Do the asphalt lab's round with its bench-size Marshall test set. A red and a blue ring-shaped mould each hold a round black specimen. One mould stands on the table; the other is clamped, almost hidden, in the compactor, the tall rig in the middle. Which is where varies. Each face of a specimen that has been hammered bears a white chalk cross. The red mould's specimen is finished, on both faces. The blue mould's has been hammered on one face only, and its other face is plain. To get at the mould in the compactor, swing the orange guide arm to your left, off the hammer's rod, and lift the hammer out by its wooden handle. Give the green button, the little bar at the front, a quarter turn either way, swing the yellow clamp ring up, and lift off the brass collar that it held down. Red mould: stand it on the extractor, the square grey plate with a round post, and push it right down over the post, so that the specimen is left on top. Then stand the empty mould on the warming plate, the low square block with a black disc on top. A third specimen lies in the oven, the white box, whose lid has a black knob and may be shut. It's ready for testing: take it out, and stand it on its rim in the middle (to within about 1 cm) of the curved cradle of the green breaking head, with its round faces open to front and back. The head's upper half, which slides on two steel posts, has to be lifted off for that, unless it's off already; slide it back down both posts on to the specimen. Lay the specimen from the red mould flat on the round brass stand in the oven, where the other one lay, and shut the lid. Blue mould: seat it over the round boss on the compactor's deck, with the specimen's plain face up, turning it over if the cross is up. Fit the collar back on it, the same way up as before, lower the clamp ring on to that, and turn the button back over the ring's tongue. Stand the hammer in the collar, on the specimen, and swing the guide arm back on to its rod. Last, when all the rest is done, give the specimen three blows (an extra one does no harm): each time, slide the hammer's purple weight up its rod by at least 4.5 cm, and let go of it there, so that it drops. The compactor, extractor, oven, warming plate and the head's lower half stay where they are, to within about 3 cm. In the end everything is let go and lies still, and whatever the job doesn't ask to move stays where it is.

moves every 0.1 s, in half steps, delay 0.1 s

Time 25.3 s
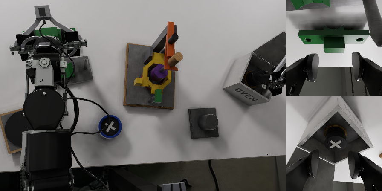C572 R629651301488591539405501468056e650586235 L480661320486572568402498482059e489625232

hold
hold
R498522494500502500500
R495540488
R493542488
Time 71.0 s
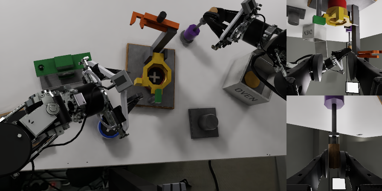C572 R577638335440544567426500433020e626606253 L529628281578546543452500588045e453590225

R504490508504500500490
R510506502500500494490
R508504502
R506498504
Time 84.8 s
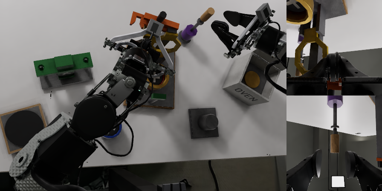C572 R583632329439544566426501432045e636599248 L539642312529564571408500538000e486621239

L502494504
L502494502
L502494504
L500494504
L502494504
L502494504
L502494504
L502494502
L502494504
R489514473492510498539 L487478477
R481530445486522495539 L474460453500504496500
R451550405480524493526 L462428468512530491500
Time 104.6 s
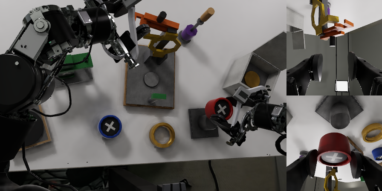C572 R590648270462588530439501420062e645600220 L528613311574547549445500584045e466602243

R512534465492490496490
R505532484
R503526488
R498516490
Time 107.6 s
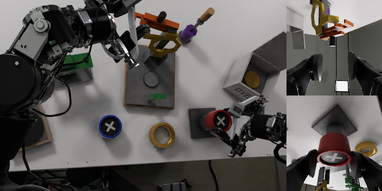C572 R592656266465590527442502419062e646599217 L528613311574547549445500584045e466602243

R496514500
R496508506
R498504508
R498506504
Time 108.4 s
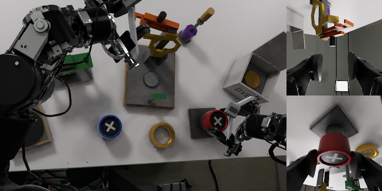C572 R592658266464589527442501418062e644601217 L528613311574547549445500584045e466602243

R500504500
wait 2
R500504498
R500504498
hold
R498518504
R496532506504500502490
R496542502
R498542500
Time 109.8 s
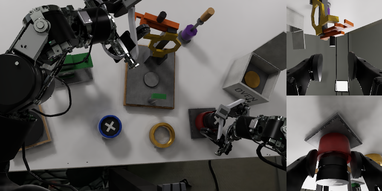C572 R592668266463589527442501418062e641605216 L528613311574547549445500584045e466602243

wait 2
R498504500
hold
R498504498
R498504498
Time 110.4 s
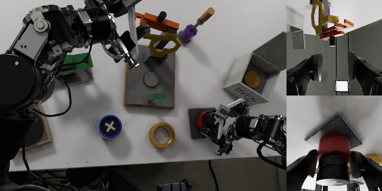C572 R592668266463589527443501418062e641605216 L528613311574547549445500584045e466602243

hold
R498504498
R498504498
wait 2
R498504500500502500516
R498504500500502500516
R500502498500500500512
hold
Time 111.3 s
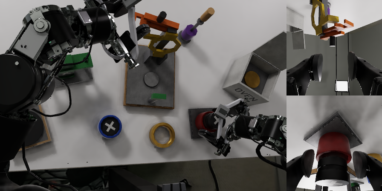C572 R591669266462589527442501418076e641605216 L528613311574547549445500584045e466602243

R504502498
R504502500
R504502500
R508476500498502494500
R512452503498502490500
R508448504500500494500
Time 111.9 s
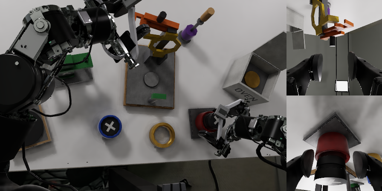C572 R591665265465590525442500418076e641605216 L528613311574547549445500584045e466602243

R510460508500502494500
R508472502498502494500
R506476504
R506486504
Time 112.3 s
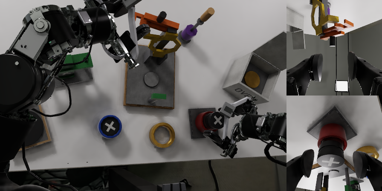C572 R591660265467591525442501419076e643603217 L528613311574547549445500584045e466602243

R506494504
R506498502
R506498502
R506496502
R506498502
R506498502
R506498502
R506498502
R506498502
R506498502
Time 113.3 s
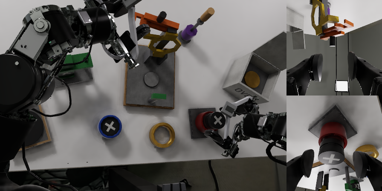C572 R591659266467591525442502419076e643602218 L528613311574547549445500584045e466602243

R504498502
hold
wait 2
R502502498498496500500
R502504496496494500500
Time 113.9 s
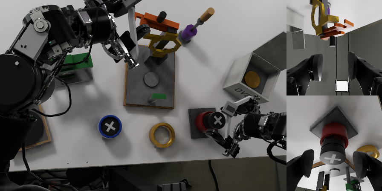C572 R592659266467591525442502419076e644602218 L528613311574547549445500584045e466602243

R502504496496496500460
R502504498498498498460
R500504496498498498467
R498504496498498500484
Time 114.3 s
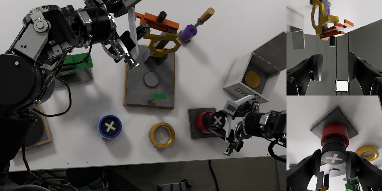C572 R592659266467591524443501418047e644602219 L528613311574547549445500584045e466602243

R498504496498500500484
R498504496498500500484
R498504496
R500504496
R498488500500500500490
R496472504502502502490
R496472504
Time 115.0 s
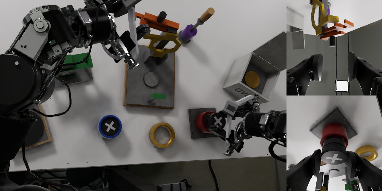C572 R592657266467591523443500418047e644601219 L528613311574547549445500584045e466602243

R502478506
R502490502
R500494502
hold
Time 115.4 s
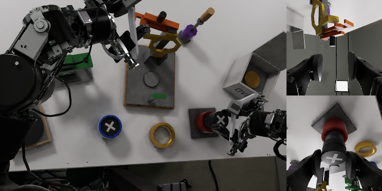C572 R592654266467591524443501418047e645600219 L528613311574547549445500584045e466602243

hold
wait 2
R523490519498506498490
R544480536496512494490
R579464568496522490490
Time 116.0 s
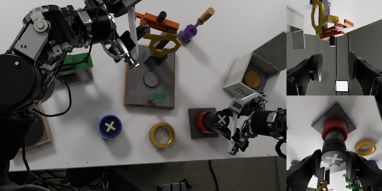C572 R595652269469592523439500420047e646598221 L528613311574547549445500584045e466602243

R594454585494528490490
R609450601497534488490
R609450605498538490490
R607462607502546494490
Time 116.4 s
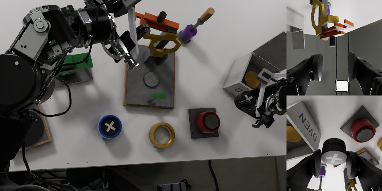C572 R614645284480595523423499436047e648593229 L528613311574547549445500584045e466602243

R605472607506552498490e500480548
R570506576512548505490e499492520
R538536548520542509490
R513550513510522504490
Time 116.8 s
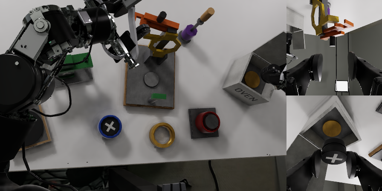C572 R629643301488592538407502464047e648592234 L528613311574547549445500584045e466602243

R504550490498506502490
R492536494
R494528498
R494520496
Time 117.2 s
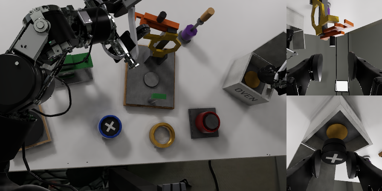C572 R631649301489592538405502468047e647594233 L528613311574547549445500584045e466602243

R494514496
R496510498
R494508498
R494508498
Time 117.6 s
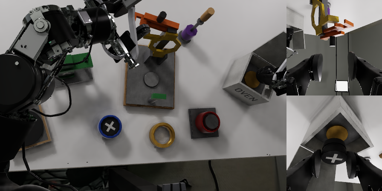C572 R631650301489592538405502468047e647594233 L528613311574547549445500584045e466602243

R494508498
R494508498
R494508498
R494508498
R496506498
hold
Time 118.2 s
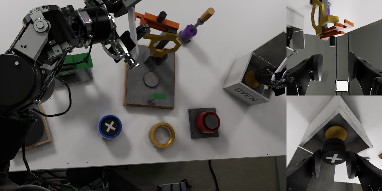C572 R630651301488592538406501467047e647594233 L528613311574547549445500584045e466602243

hold
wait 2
R496502500502502500490
R490506500504504500490
R492512498
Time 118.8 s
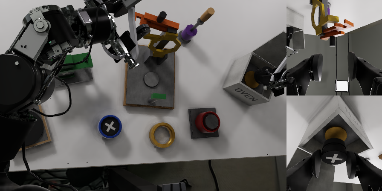C572 R629652301489592539405502468047e646595232 L528613311574547549445500584045e466602243

R494516496
R498514498
R500514498
R500516500
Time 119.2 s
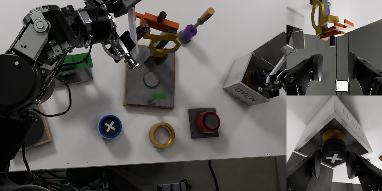C572 R629654300489591540405502468047e646596232 L528613311574547549445500584045e466602243

R500518500
R498520500
R498520500
R498520496496500500490
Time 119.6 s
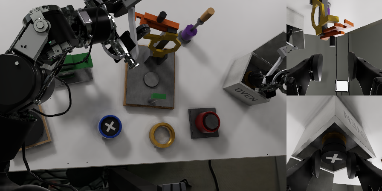C572 R629658300489591540405502469047e645598232 L528613311574547549445500584045e466602243

R498518494
R498510496
R498506496
R498506496
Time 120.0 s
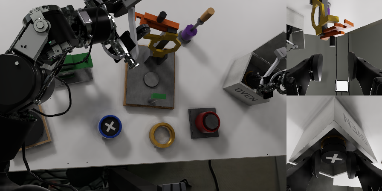C572 R629659300489591539405502468047e644598232 L528613311574547549445500584045e466602243

R498506496
R498506496
R498506496
R498506496
R498506496
R498506496
R498506496
R498506496
R498506496
R498506496
R498506496498498500514
R498506496498498500510
R498504496498500500507
R496502494
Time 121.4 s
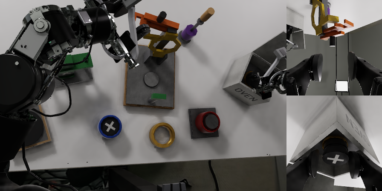C572 R629660301490591539405503468056e644598232 L528613311574547549445500584045e466602243

R496502494
R496502494
R500468498500502502500
R504436502502504500500
R508406502506508500500
R522390505512516499500
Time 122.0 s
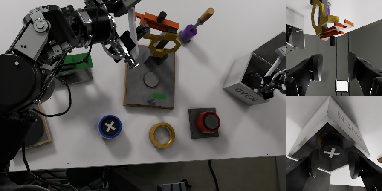C572 R627652299489592539404500471056e646595231 L528613311574547549445500584045e466602243

R529370511522526501481
R535358514528536503481
R546370536524542501488
R553388559518542499500
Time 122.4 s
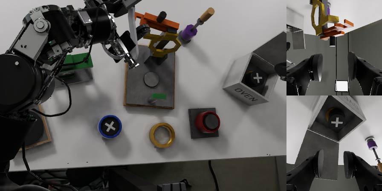C572 R633629302498585552400501494038e651587229 L528613311574547549445500584045e466602243

R546426576508538500500
R538454586500534502500
R520486579486536507500
R510492575480540509500
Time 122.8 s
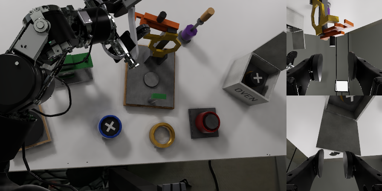C572 R642623314511588546402502521037e647586241 L528613311574547549445500584045e466602243

R497498558475538511500
R490502544473536513500e460466586
R487498529481524511500e475464557
R493490520490514506500
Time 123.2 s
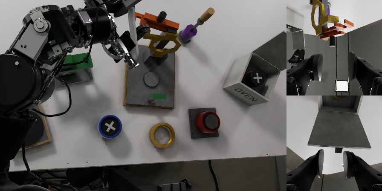C572 R642627321514596525410502542037e640585256 L528613311574547549445500584045e466602243

R495490514494510506500
R498498508494510506500
R500496506498506502500e500482510
R500494504e504484502
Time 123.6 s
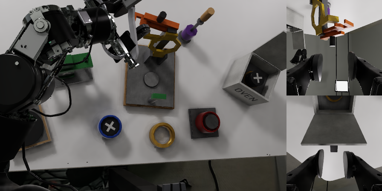C572 R640627323512597519412502547037e638582260 L528613311574547549445500584045e466602243

R506490504
R510488504
R510488502
R510490502
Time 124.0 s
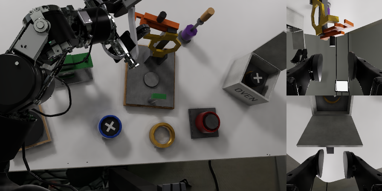C572 R639627323512597519411502546037e637581261 L528613311574547549445500584045e466602243

R510492502
R508492502
R508490502
R508490502
R508492502
R508492502
R508492502
R508492502
R508490502
R508492502
R504494502
R502496500
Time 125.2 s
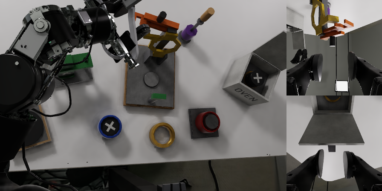C572 R640627323512597520412502547037e638581261 L528613311574547549445500584045e466602243

R502496500
R504496500
R504498500
R504498500
hold
R502496500
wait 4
R504520500
R506540500498498500500
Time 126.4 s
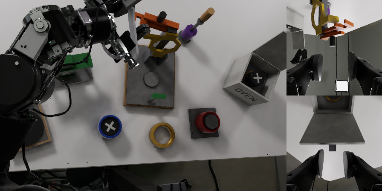C572 R641626324513597521412502547037e638581261 L528613311574547549445500584045e466602243

R502544498
R496534498
R490518502500498502495
R492510502500498502495e502494500
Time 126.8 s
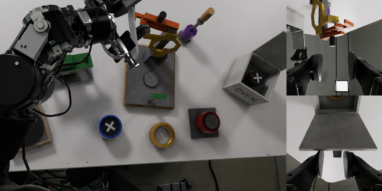C572 R643632323514597520412503548036e637583261 L528613311574547549445500584045e466602243

R494504502500498502493e502492502
R500500500498498500493
R502498500500500500493
R502502500500500500493
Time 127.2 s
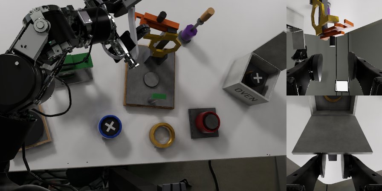C572 R641633324512597520411501546026e637582261 L528613311574547549445500584045e466602243

R500502500500500500493
R500502500500500500493
R500502500500500500493
R500500500500500500493
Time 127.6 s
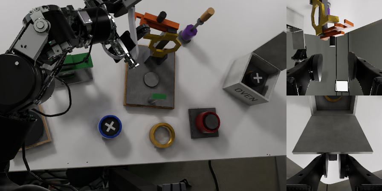C572 R641633324512597520411501547017e637582261 L528613311574547549445500584045e466602243

R500500500500500500493
R498502500500500500494
R498502500500500500495
R498502500500498500495
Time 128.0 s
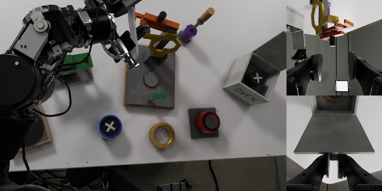C572 R641633323512597520412502547014e637582261 L528613311574547549445500584045e466602243

R498500502500498500506
hold
hold
hold
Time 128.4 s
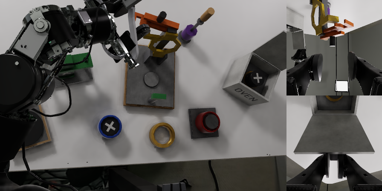C572 R641633323512597520412502547014e639583259 L528613311574547549445500584045e466602243

hold
R495494488510502494500
R491484476522504491500
R486484465529502487500
R484488457527502487500
R480492453529500485500
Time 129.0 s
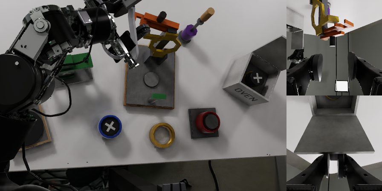C572 R639630319522591536413502549014e644586249 L528613311574547549445500584045e466602243

R480494451531498483500
R476502453525496485500
R472512455522498491500
R472520455527500489500
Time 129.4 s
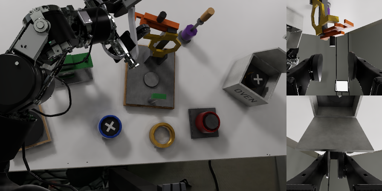C572 R636629311532578553413503549014e645595235 L528613311574547549445500584045e466602243

R470524450531502487500
R469532446535500486500
R465542442537498484500
R467554440537498482500e412572374
